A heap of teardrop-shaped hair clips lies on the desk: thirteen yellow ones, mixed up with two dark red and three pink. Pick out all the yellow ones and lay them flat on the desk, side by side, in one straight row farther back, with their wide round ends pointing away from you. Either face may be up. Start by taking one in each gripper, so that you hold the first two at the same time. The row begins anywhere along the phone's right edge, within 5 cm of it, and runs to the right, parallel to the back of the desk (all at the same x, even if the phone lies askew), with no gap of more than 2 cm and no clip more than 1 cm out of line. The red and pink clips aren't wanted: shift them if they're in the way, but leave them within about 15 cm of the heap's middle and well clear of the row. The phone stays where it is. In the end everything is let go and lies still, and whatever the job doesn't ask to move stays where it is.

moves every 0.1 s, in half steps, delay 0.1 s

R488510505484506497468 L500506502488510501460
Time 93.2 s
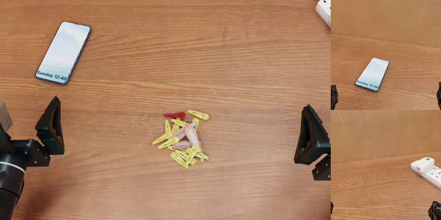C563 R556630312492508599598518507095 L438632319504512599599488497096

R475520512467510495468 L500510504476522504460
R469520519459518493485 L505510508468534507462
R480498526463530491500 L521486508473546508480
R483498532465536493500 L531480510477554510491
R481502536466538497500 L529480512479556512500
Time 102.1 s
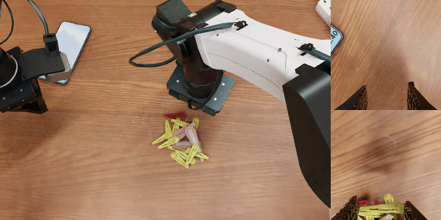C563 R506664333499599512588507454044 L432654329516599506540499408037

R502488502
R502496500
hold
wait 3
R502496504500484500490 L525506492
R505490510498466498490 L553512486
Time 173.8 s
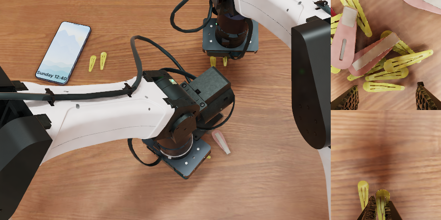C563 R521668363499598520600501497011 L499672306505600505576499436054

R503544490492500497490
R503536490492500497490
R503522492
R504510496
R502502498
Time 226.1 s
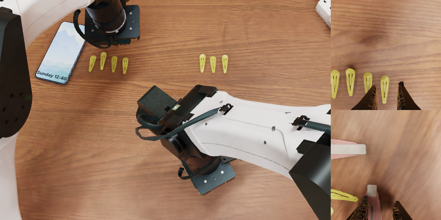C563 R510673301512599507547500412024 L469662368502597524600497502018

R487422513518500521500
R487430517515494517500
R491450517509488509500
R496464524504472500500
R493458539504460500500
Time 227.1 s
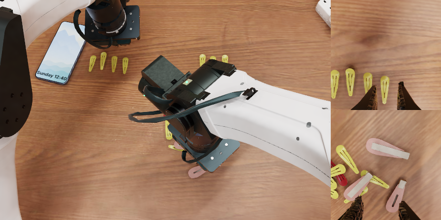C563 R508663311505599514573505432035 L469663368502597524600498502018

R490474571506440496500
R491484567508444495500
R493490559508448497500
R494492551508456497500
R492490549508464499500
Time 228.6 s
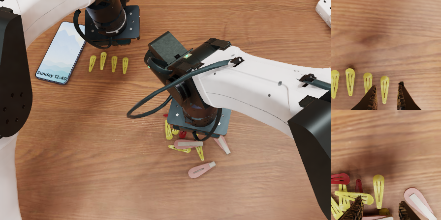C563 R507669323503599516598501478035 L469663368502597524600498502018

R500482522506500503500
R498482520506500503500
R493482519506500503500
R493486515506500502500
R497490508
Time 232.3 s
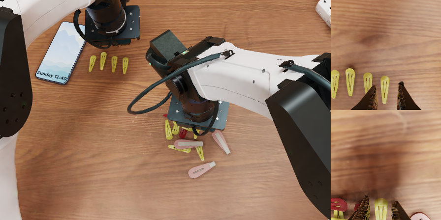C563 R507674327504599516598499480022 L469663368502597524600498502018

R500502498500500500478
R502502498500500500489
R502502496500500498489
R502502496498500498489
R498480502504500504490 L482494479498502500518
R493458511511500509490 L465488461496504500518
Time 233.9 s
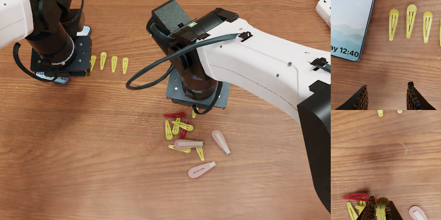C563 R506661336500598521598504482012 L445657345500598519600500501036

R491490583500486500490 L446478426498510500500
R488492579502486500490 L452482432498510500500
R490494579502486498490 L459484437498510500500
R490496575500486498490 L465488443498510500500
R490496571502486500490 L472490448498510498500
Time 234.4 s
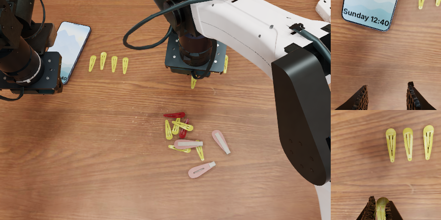C563 R504661351501598519599502488012 L436654334499599517600501499036

R494498551502490500490 L481494459500508498500
R493502539502490500490 L492496471500506498500
R493506533502492502490 L498500478
R494512529502492502490 L498500480
R498512524 L498500480
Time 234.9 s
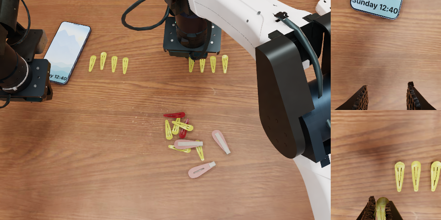C563 R504664359500598518600501493012 L433653332500599517600501496036

R498508522 L498500480
R496504522502496500490 L501498486
R496502520 L499498492
R496504520502496500490 L500500496
R499504518
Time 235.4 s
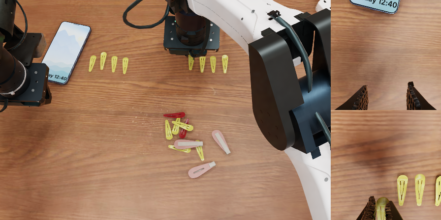C563 R503667362500598518600501496012 L433653329501599517600500495036

R501500514
R501496510
R499492508
R499492508
R498494506
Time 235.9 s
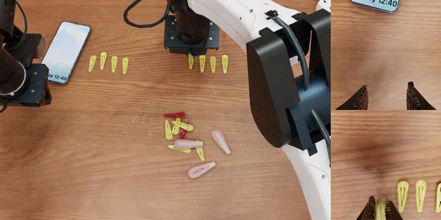C563 R503667363500598518600500496012 L433653329501599516600500495036

R498494506
R498496504
hold
hold
hold
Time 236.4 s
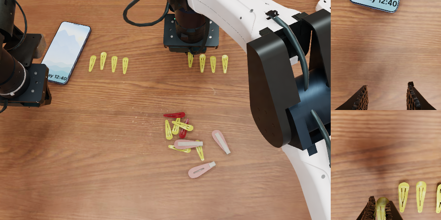C563 R503667364500598519600501497012 L433653329501599516600500495036

R500508502
R500518502498500500490
R502518502
R500520502
R498516504
R496516502500498500490
R498522500
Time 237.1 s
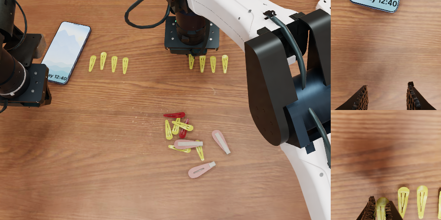C563 R503669364500598518600500497012 L433653329501599516600500495036

R498526498
R496522500498500500490
R496514500
R498510500
R496504502
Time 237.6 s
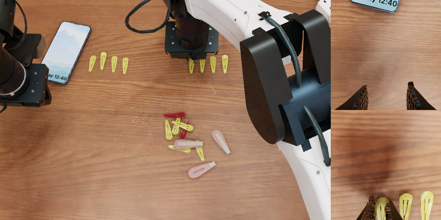C563 R504673364501599516600499497012 L433653329501599516600500495036

R496500502
R496500502
R496500502
R496500502
hold
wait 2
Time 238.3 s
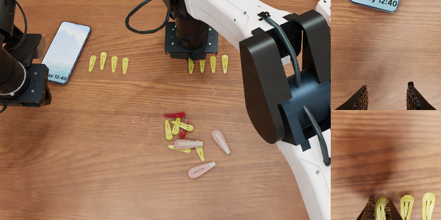C563 R503673364501599516600500497012 L433653329501599516600500495036

hold
hold
R500500500500500500514
R500500498500500500507
hold
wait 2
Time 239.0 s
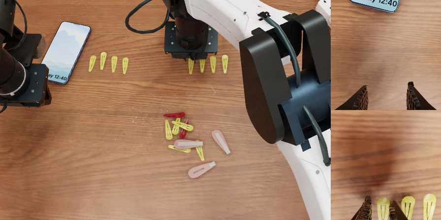C563 R503673365501599516600500497018 L433653329501599516600500495036

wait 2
R498480502504500502500 L512502499500516500500
R497460506508500503500 L524504498500532500500
R497438506510500505500 L538508497500548502500
R497418508513500507500 L550510496500556500500
R504416502512498505500 L560512495500560500500
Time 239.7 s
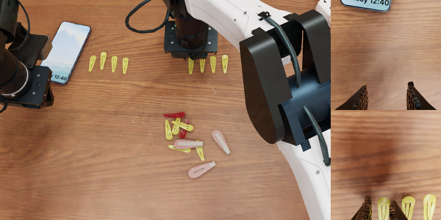C563 R503671365500598518600501497018 L436653328502599516598501480036

R513428493510496503500 L562514497502560500500
R540444471504492502500 L568516496502560498500
R561460457502488500500 L570518496500558498500
R552464468502490500500 L552516496498542498500
R552460468504490502517 L548520496496540498500
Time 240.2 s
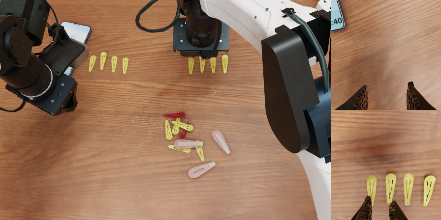C563 R510665360499598519600501500018 L447654328507598516586502449036

R553462460504488502517 L550524496496540500500
R556464451502488500509 L554524498496540498500
R561460455502488500500 L556522497498540498500
R563462455504486502500 L556520499498538498500
R566464448502486502500 L560520499498540498500
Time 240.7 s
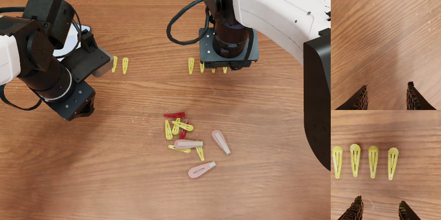C563 R521662351498598518600501505035 L455656327510599514573502432036

R545470464502488502500 L544516500498530498500
R545470464504488502500 L545514504498530498500
R551474456504486500500 L551512506500532498500
R564472445502486500500 L561514509500538498500
R547470464504490500500 L549508514502530496500
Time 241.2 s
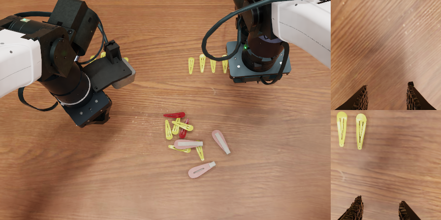C563 R534660342498599516600501510035 L462659324511599509559501419036

R545472464504488502500 L551504516504530496500
R553476456502486500500 L557502513504534496500
R562476447502486500500 L567502513504538496500
R566472446502484500500 L571502512504542496500
R564474443502482500500 L575500512502546496500
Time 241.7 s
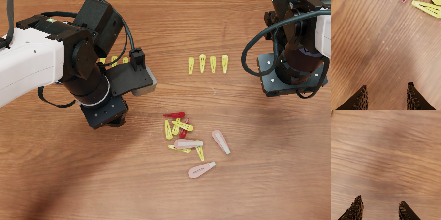C563 R546657334497599517599500514035 L469660324513599508543502410036

R552480450500484500500 L567500511502540496500
R548482448498482500500 L569500506502544496500
R548484448498480500500 L574502502500550496500
R533488459498484500500 L581502503500556496500
R512490475500486500500 L582504501500558496500
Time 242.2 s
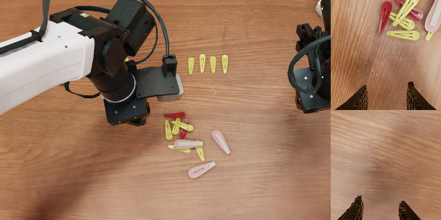C563 R557654326497599516598500521035 L481659324515599505517502402036

R499494484500490500500 L578504502500558496500
R497494484498494500500 L576504500500558496500
R497494486 L556504501500544496500
R497492486 L550512500500542496500
R497494490 L546518500500538496500
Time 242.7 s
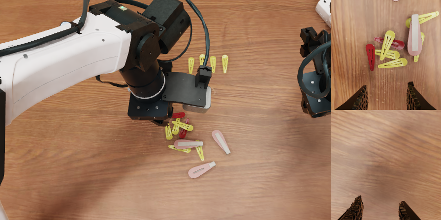C563 R557653324496599515597500524035 L490659324516599501489503401036

R498496494 L548524498498538496500
R498500496 L540520497498530496500
L536518501500528496500
L536516503500526496500
L538518503500526496500
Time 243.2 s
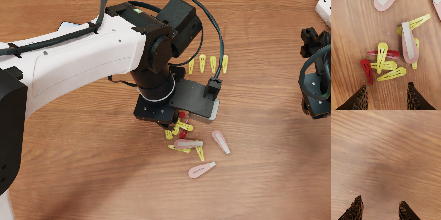C563 R557653324496599516597500525035 L494662323515599498473502404036

L538520503500526494500
L538520501500526494500
L536518503500524494500
L534514503500520494500
L530510504500514494500
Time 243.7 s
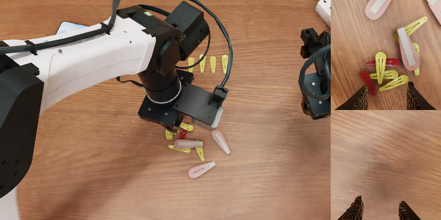C563 R557653324496599516597500525035 L495665323515599496462502407036

L528508504500510494500
L528508504498508496500
L526508504498508496500
L526508502498508496500
L518508499498506496500
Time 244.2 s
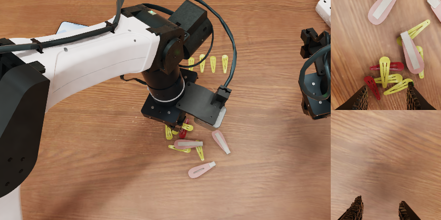C563 R557653324496599516597500525035 L497665324516599495460502409036

L512504499
L508500503
L504500502
hold
hold
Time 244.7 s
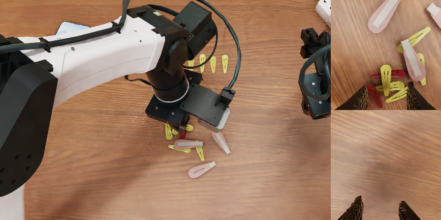C563 R557653324496599516597500525035 L499666324518598495458502409036

hold
hold
L508510503500496502489
L514518505498494502489
L514520505498492502495
L504518502498492502500
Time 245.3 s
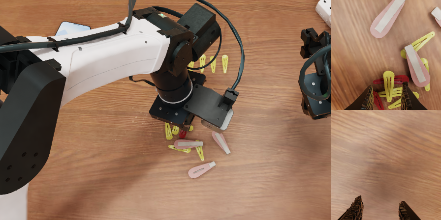C563 R557653324496599516597500525035 L501668324517598494458502409026

L498516500498494504500
L496514498496494504500
L496512498496496504500
L496504500
hold
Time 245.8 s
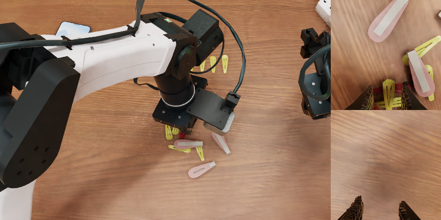C563 R557653324496599516597500525035 L501671324516598493459500409026

hold
hold
hold
L496506498
L496512496498498504500
L492516495497498506500
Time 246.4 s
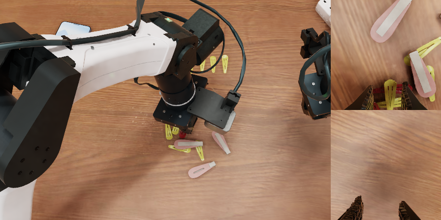C563 R557653324496599516597500525035 L501671324516598493460500408026

L491520493497500506500
L494514497
L494508497
L494506498
L496506498
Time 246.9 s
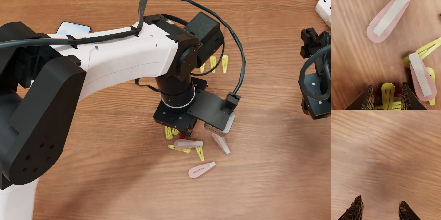C563 R557653324496599515597500525035 L501673323515599491461498408026

L496506498
L494506498
L496504498
L496504498
L496504498
L496504498
L496504498
L496504498
L496504496
L496504498
L496502496
L498502496
L498502498
L498502498
L498502498
L498502498
L498502498
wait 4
L498502498498500500475
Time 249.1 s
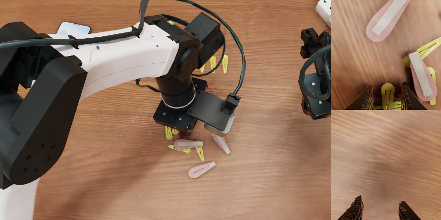C563 R557653324496599515597500525035 L501673324514599492461498408026

L498502498498498500475
L498502498498500500490
L498502498498500500490
L498502498498500500490
L502482504504500496490
L507460507507500491490
L509440509511500489490
L509418509515500487490
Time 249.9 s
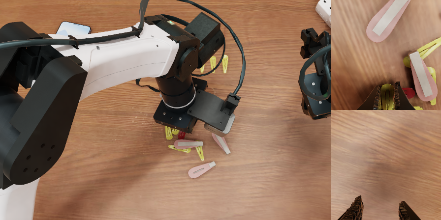C563 R557653324496599515597500525035 L501673323514599491461498408012

L511420513517500485490
L513432515515500485490
L511452511511500489490
L509464507507500491490
L509464509509500491490
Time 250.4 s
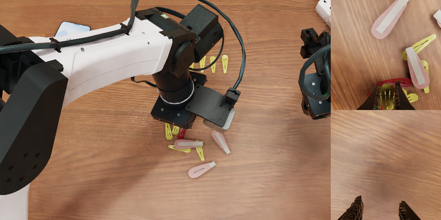C563 R557653324496599515597500525035 L501667324517598495461502408012

L509464509509500491490
L509466507507500491490
L507474507505500494490
L504488504
L504496502
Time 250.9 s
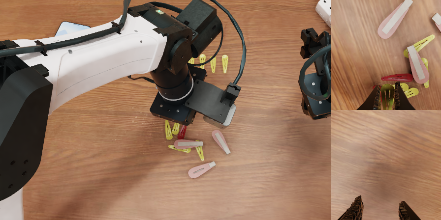C563 R557653324496599515597500525035 L501663324519598498461506408012

L504496502
L504498500
L504498502
L504498502
L504498502
L504498502
L502498502
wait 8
L497492510500482500490
L491488517500466500490
R486504497500482500500 L484482525498452500490
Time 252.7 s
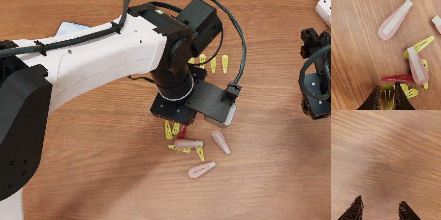C563 R557653324496599515597500525035 L502663324520598498465505407012

R469508494500466500500 L477478534498442502490
R449512490500450500500 L469484543498438502490
R435516487502442500500 L468490545498436504490
R427518488502438500500 L464494547498436504490
R423520488502438500500 L462496549500436504490
